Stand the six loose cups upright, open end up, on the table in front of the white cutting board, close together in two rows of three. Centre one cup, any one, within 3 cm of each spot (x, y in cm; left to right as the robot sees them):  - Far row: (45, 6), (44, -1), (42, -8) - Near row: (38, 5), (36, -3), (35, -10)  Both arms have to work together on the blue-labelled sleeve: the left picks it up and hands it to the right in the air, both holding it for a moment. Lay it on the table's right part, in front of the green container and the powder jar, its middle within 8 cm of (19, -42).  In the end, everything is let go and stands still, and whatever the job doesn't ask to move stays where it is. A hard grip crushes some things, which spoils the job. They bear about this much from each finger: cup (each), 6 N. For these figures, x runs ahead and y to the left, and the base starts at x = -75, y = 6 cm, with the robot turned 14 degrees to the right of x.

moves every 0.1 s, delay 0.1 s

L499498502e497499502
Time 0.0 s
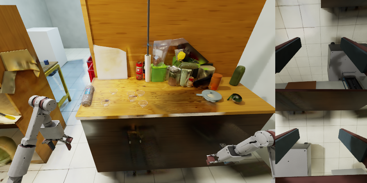C534 R598667337498596528600501504078e617655260 L401663350502600499600498501078e393641288 E500534

L498493507501501500500e488494506
R498501500 L495484513503501500500e476487512
L490476517503501500500e465479516
L487470518503501501500e457471519
L484466515e451464519
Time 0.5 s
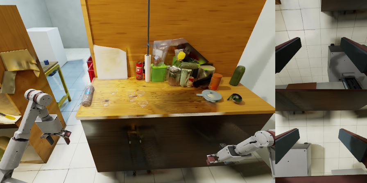C534 R598667337498596528600501504078e617655260 L399657354502600502600498501078e385637292 E500534

L481463510501499501500e447458517
L478463503499497501500e446453513
L477464497497496502500e448450509
L476465492497495501500e451449504
L477467487496493501500e455452498
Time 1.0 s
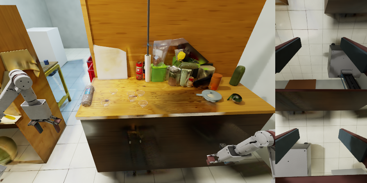C534 R598667337498596528600501504078e617655260 L390638357501600501600499505078e357614299 E500534

L479471484495493501500e462455495
L482477484496494500500e469463493
L486483486496495500500e477473492
L491490492497497500500e487484496
L497497497e495494498
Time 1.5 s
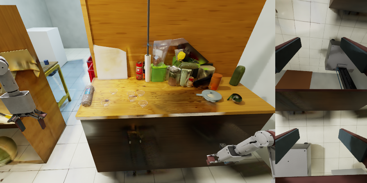C534 R598667337498596528600501504078e617655260 L380624349501600493598500518078e339593296 E500534

hold
hold
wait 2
R493499505500497501500e497499506
R474495516500490504500e489498520
R449487530500480507500e478494539
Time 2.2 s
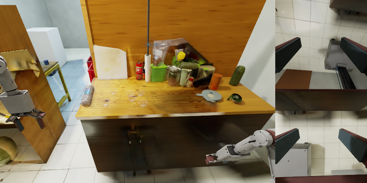C534 R595667339496596527600502508078e615654264 L380623349501600493598500518078e338591296 E500534

R426476541502470509500e468487555
R408463545504462509500e460478566
R397450542505457509500e455468572
R394438534507454508500e452458572
R396431523509453506500e451449567
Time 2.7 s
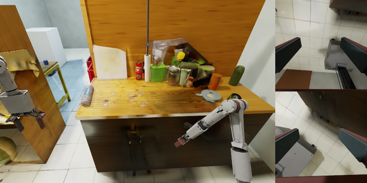C534 R550649357465592518572514568078e596643292 L380623349501600493598500518078e338591296 E500534

R405431511510455503500e454445557
R419436501510460501500e458445546
R434446494509466500500e464450535
R454461493507475499500e474462523
R473476495504486499500e484476513
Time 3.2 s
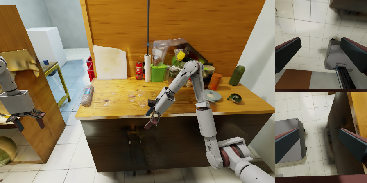C534 R507618358454589501505501600078e575618316 L380623348501600493598500518078e338591296 E500534

R490491498501495500500e494491505
R498498499
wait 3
B505499500
B510498500
B515497500
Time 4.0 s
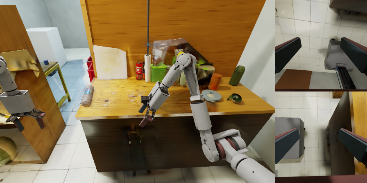C534 R502613357454589499497499600078e571613320 L380623349501600493598500518078e338591296 E500534

B518495500
B519495500
B519494500
B519494500
B519494500
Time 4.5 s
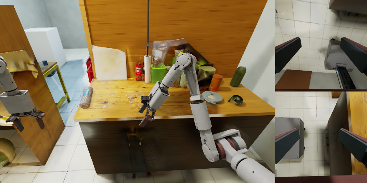C534 R502614358454589499497499600078e571613320 L380623350501600493598500518078e338592297 E500534

B519494500
B519495500
B519495500
B519495500
B519494500
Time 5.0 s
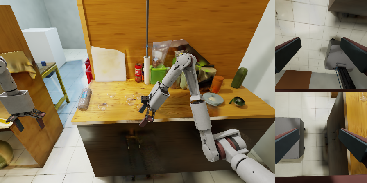C534 R503613357454589500497499600078e571612319 L381623349501600493598500518078e338591297 E500534

B519494500
B519494500
B519494500
B519495500
B519495500
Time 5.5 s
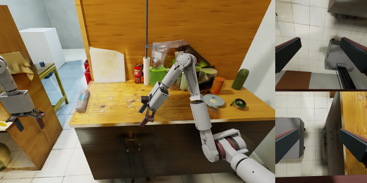C534 R502610359454589499497499600078e571610321 L380620351501600493598500518078e338588299 E500534

B519495500
B518494501
B518494500
B518494500
B519494500
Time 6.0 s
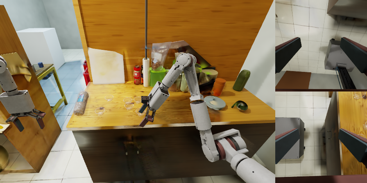C533 R504613359454589499497499600078e573612321 L382623352501600493598500518078e340591299 E500534

B519495500
B519495500
B519495500
B519494500
B519494500
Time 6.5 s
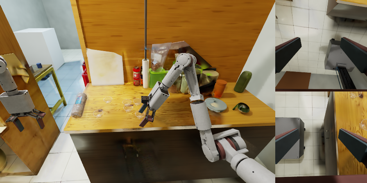C533 R503612362454589500498499600078e571611323 L381622356501600493599500517078e338590304 E500534

B519494500
B519494500
B519495501
B519495500
B519495500
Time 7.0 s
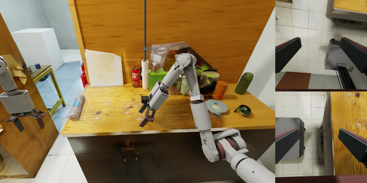C533 R502612360454589499497499600078e570611322 L380622352501600493598500518078e338590300 E500534

B519494500
B519494500
B519494500
B519494500
B519495500
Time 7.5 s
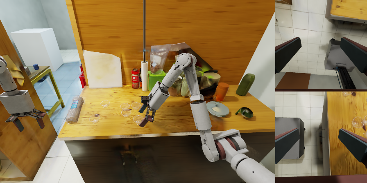C533 R504613359454589499497499600078e572613321 L382623350501600493598500518078e340591298 E500534

B519495500
B519495500
B519494501
B519494501
B519494500
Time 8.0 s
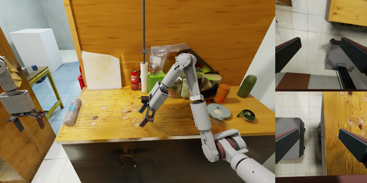C533 R501612360454589500497499600078e570611322 L379622352501600493598500518078e337590300 E500534

B519494500
B519494500
B519495500
B519495500
B519495500
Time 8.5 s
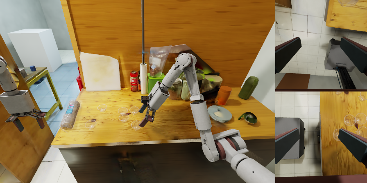C533 R504612359454589500498499600078e572611320 L382622352501600493599500517078e339590300 E500534

B519494501
B518494500
B519494500
B519494501
B519495500
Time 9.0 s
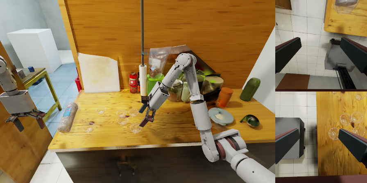C534 R503613357454589500498499600078e572613319 L381623350501600493598500517078e339591298 E500534

B519495500
B519495500
B519494500
B519494500
B519494501
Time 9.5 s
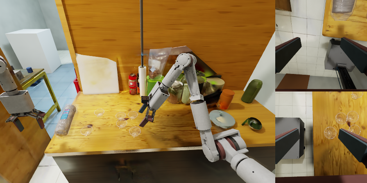C533 R499611359454589500499499600078e567610320 L377621354501600493599500516078e334589303 E500534

B519494501
B519494500
B519495500
B519495500
B519495500
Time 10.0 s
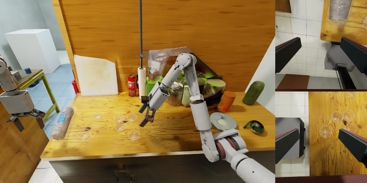C534 R504614359454589500498499600078e572613320 L382623352501600493599500517078e339592299 E500534

B519494500
B519494500
B519494500
B519494501
B518495500
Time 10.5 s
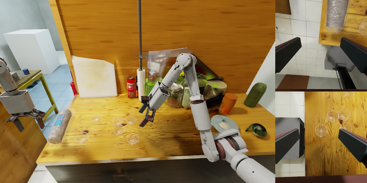C534 R502615358454589499497499600078e571614320 L380624351501600493598500518078e338593298 E500534

B518495500
B518495500
B519494500
B519494500
B519494501
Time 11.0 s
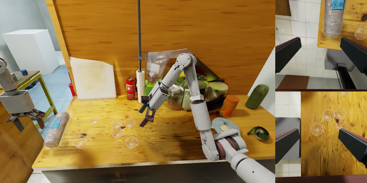C533 R504610358454589500498499600078e572609319 L382620351501600493599500517078e339588299 E500534

B519494501
B519494500
B519495500
B519495500
B519495500
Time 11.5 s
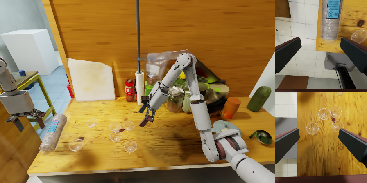C533 R502612360454589499496499600078e571611323 L380622352501600493598500519078e338590299 E500534

B519494501
B519494500
B519494500
B519494500
B514496500
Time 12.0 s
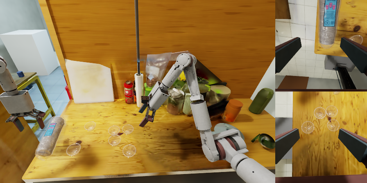C533 R503613359454589499497499600078e571612321 L381623351501600493598500518078e338591298 E500534

B509497500
B505498500
hold
hold
hold
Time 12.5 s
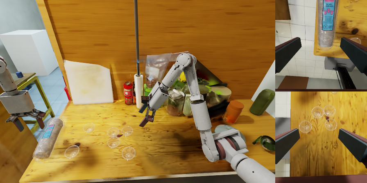C533 R505608361454589500498499600078e573607323 L383618354501600493598500517078e340586301 E500534

hold
L505514499503500501500e497507494
L515538493506502501500e492520482
L517542488505504501500e492522480
L508522491502502501500e496511489
L501505497
hold
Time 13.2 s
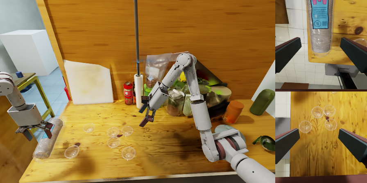C533 R505608361454589500498499600078e573607323 L388630351500600500599500514078e338593295 E500534

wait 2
L500519502e500511494
L499553502e501529482
L498561498e501532478
L499533495e501517488
L500508498
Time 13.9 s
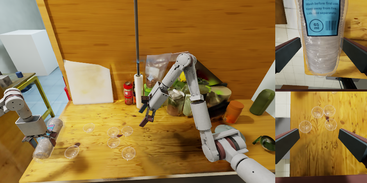C533 R505608361454589500498499600078e573607323 L388646352500600500599500514078e338601290 E500534

hold
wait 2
L500500500500500500494
L500500500500500500494
L500500500500500500487
L500500500500500500487
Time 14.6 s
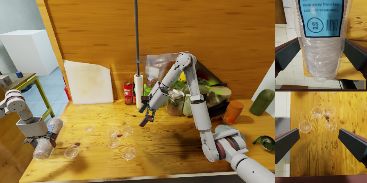C533 R505608361454589500498499600078e573607323 L388648352500600500599500514072e338602289 E500534

L500500500500500500487
L500500500500500500487
L500500500500500500487
L500500500500500500494
L500500500500500500494
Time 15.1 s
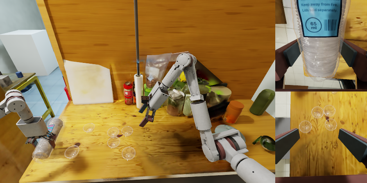C533 R505608361454589500498499600078e573607323 L388648352500600500599500514062e338602289 E500534

L500495500500500500494
L500489500500500500504
L500486500
L500486500
L500485501
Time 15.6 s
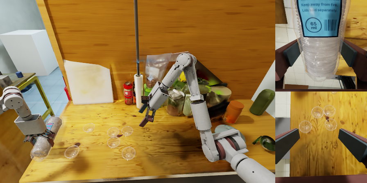C533 R505608361454589500498499600078e573607323 L387644351500600499599500514062e338600291 E500534

L500486501
L500486501
L500486501
L500485501
L500485501
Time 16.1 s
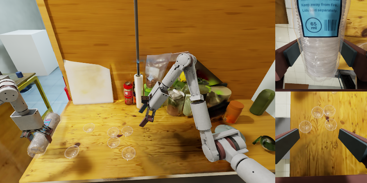C533 R505608361454589500498499600078e573607323 L387637351500600499599500514062e338597293 E500534

L501492501
L501498501e497495500
Le496496499
hold
hold
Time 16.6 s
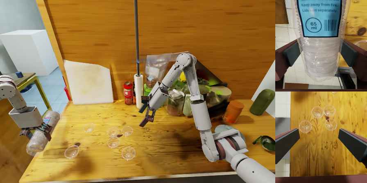C533 R505608361454589500498499600078e573607323 L388634351500600499599500514062e338594295 E500534

L502500501500501499500e501500501
L512501503500506499500e505501506
L524503506499513498500e513501514
L536503509499519497500e519501520
L546502511499523496500e525500525
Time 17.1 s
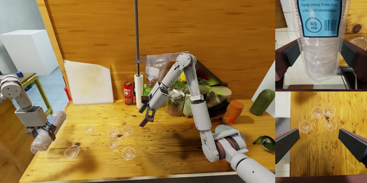C533 R505608361454589500498499600078e573607323 L392634353502600499600499504062e340595297 E500534

L554501511499528496500e531499529
L561499511500532496500e536496532
L567497510501534497500e541492534
L567495507501535498500e543489533
L568493505502537498500e546486532
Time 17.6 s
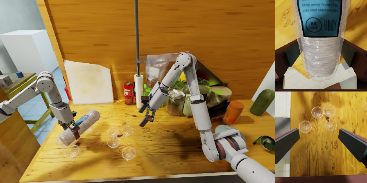C533 R505608361454589500498499600078e573607323 L422635359507600496587492451062e357593313 E500534

L565491503503536499500e546483529
L563491500503535501500e547480526
L559491498503533502500e546478523
L552490497503530502500e542478518
L543491497504526502500e536480514
